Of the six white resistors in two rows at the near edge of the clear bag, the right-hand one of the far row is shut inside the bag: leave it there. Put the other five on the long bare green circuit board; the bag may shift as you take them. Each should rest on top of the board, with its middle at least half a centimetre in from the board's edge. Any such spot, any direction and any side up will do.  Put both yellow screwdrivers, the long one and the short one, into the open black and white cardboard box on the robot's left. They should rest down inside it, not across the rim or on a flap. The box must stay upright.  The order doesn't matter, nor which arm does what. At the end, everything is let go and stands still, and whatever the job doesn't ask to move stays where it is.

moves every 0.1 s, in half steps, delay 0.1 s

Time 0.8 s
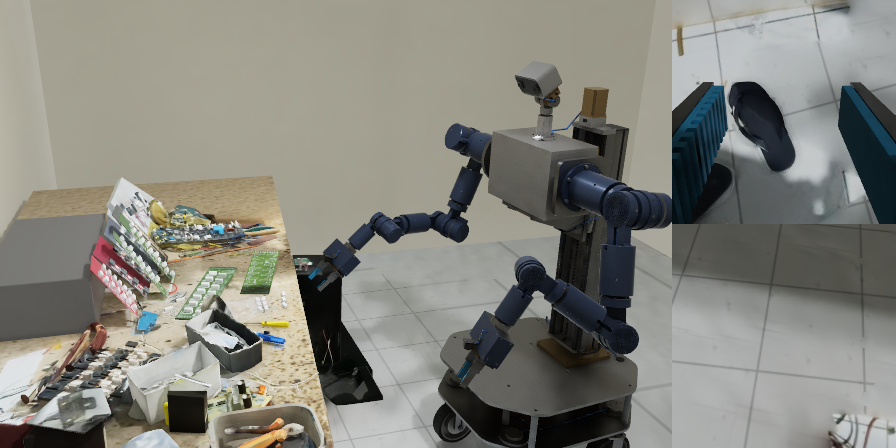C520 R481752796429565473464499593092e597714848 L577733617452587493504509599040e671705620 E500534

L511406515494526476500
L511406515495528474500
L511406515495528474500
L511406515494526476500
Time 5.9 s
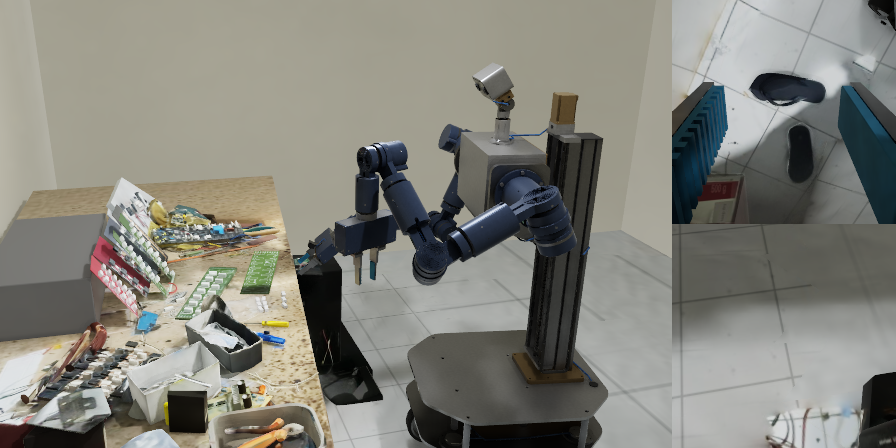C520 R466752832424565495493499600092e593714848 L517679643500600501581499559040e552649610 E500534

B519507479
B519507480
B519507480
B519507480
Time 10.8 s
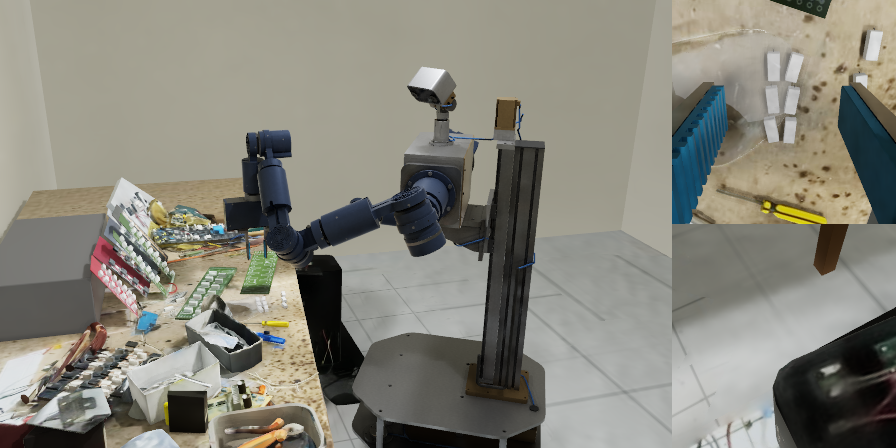C520 R463752876427565521527499596092e587714847 L446679680501600501596499527040e468650637 E553543

L496510492e501504486
L492538474500496503500e505512446
L495568451502492504500e515520404
L508586433502492501500e526520379
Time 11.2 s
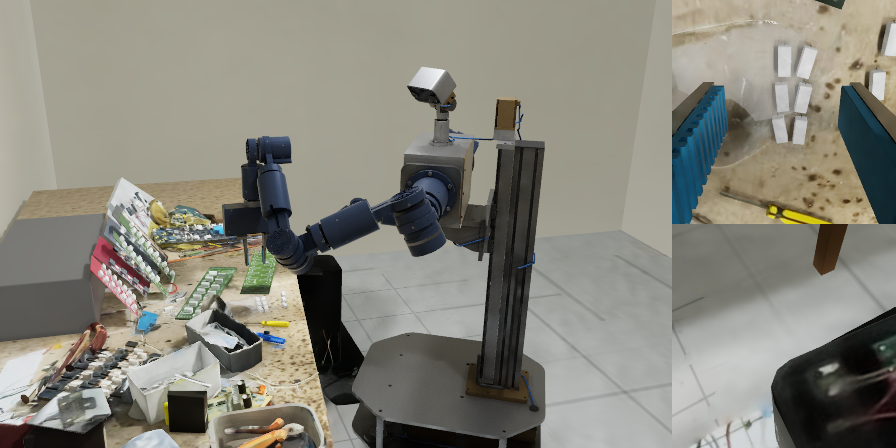C520 R463752876427565521527499596092e588714847 L445684677499600501596501529040e469651630 E553543

L527592430498494499500e535512381
L537580438496496495500e535502401
L530550460499498494500e526498439
L513518482e511498476
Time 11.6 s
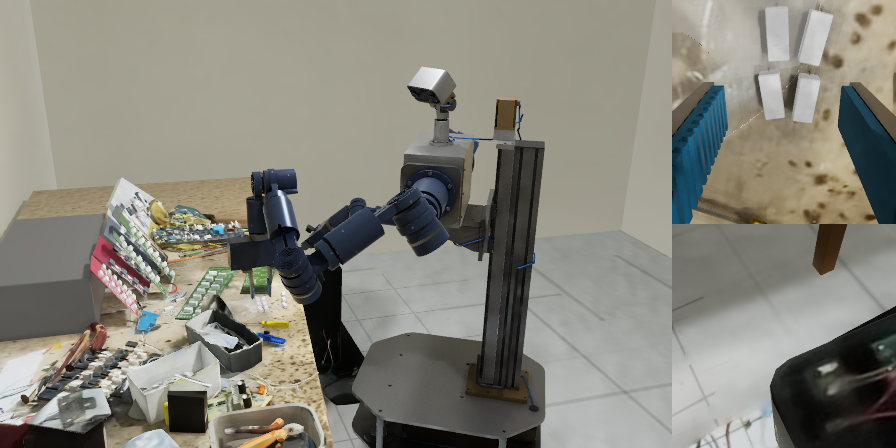C520 R463752876427565521527499596092e588714847 L450701664500600501594500533040e475653608 E553543

L502504497
hold
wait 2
L500512500
L499522502
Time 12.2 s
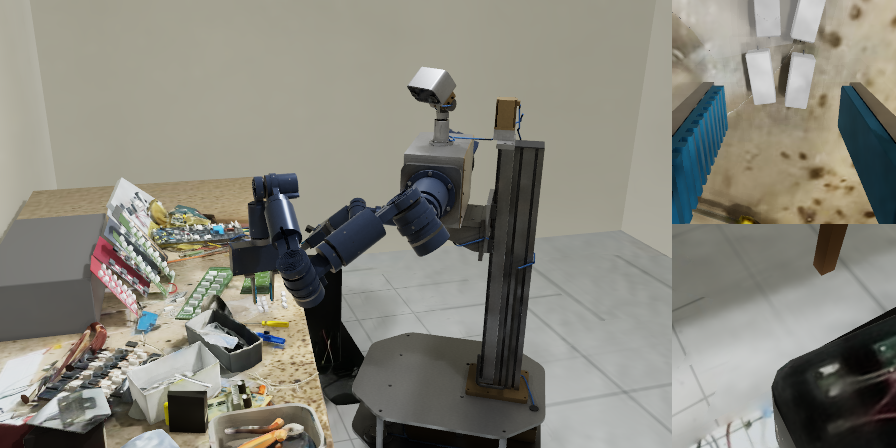C520 R463752876427565521527499596092e587714847 L451703663501600501594499533040e476653605 E553543

L499516502
L499514502
L499518502
L500512500
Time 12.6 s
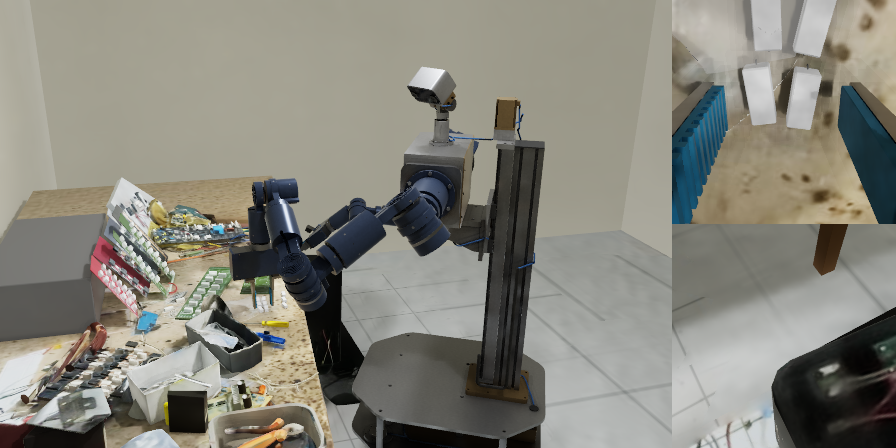C520 R463752876427565521527499596092e587714847 L451707663501600501594499533040e477655605 E553543

L502512501
L500516500
L500510500
L500502500497500500468
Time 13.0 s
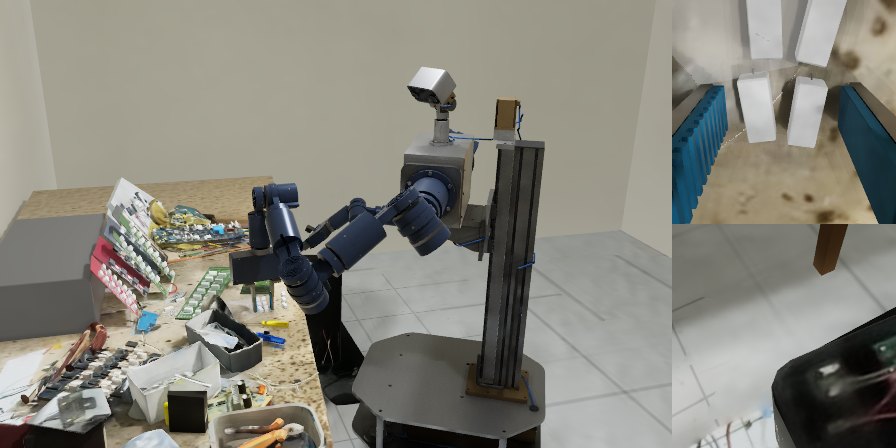C520 R463752876427565521527499596092e587714847 L451710663501600501594499533040e477657605 E553543

L500500500497500500468
L502500501500500500486
L500500500500500500491
L500500500500500500491
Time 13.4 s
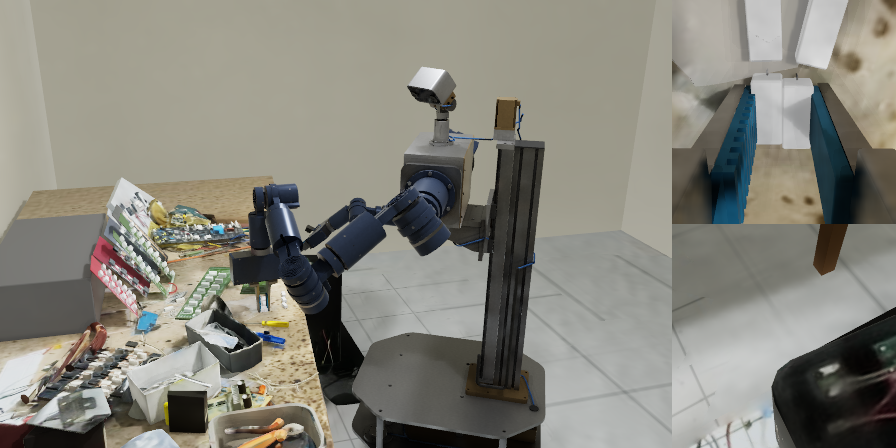C520 R463752876427565521527499596092e587714847 L451710663500600500594500533018e477657605 E553543

L500500500500500500491
L500470500
L500438500
L499460502
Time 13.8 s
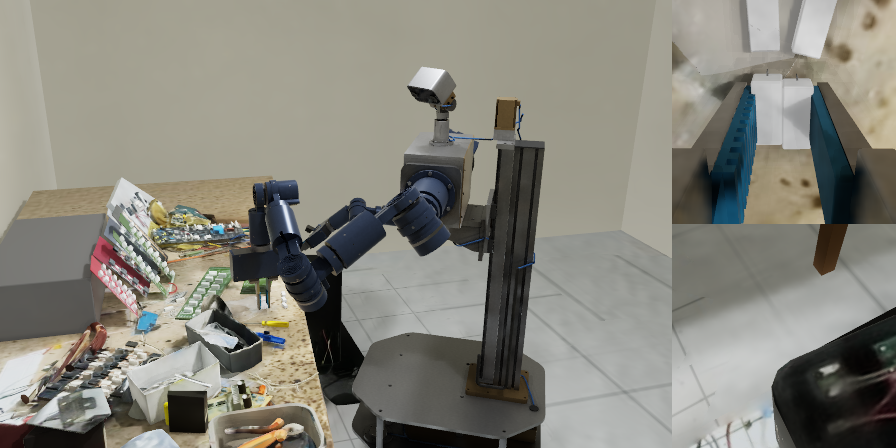C520 R463752876427565521527499596092e587714847 L451706663501600500594499533018e476655606 E553543

L500490500
hold
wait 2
L493504520501500498490e494502515
L476508565504504498490e477506557
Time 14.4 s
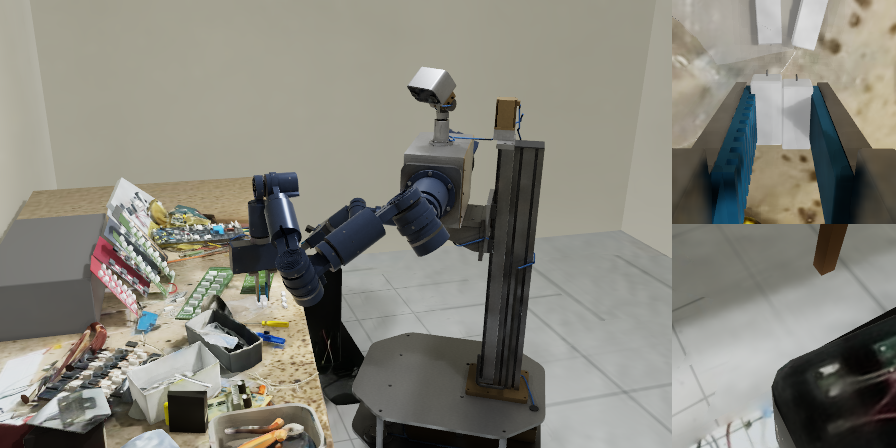C520 R463752876427565521527499596092e587714847 L451703664501600500594499533018e475653609 E553543

L463510612503508500490e464504603
L464508636500512500490e463496628
L473502628499512502490e475488622
L488500586499508502490e488490582
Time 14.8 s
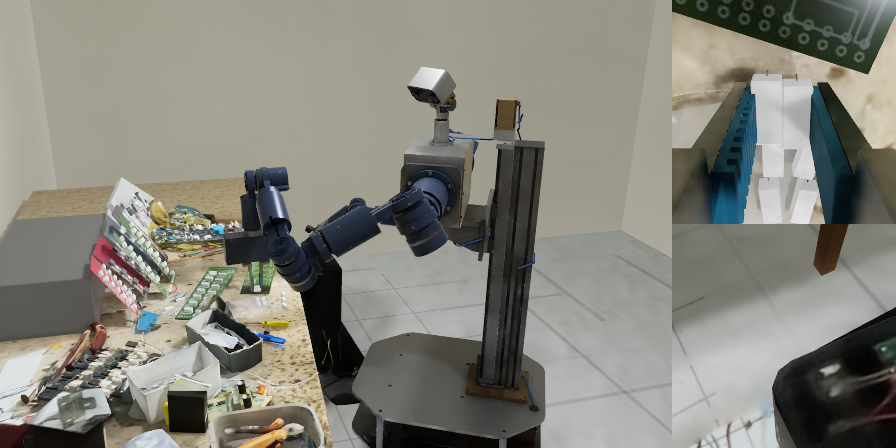C520 R463752876427565521527499596092e587714847 L444705687502600501596498528018e469653627 E553543

L497498533e497496530
L498498506
hold
hold
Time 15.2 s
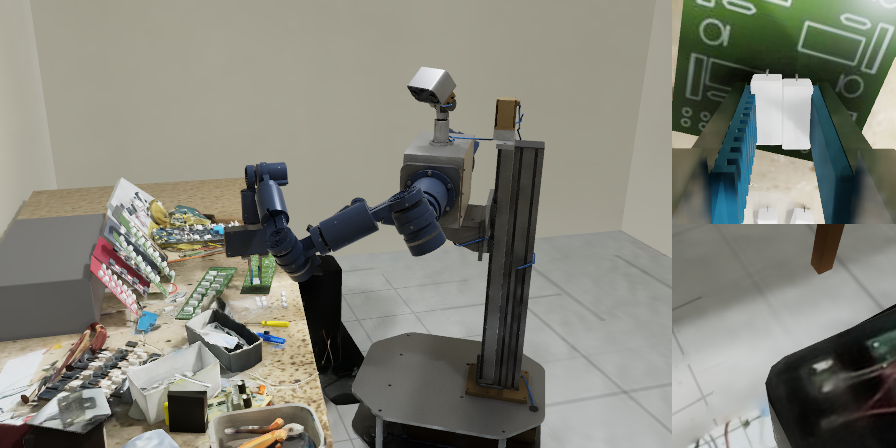C520 R464752877427565522528499596092e588714847 L443705696501600500597499524018e467652637 E553543

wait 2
L500508500
L500516500
L502512501e507534510
L500512500e508540513
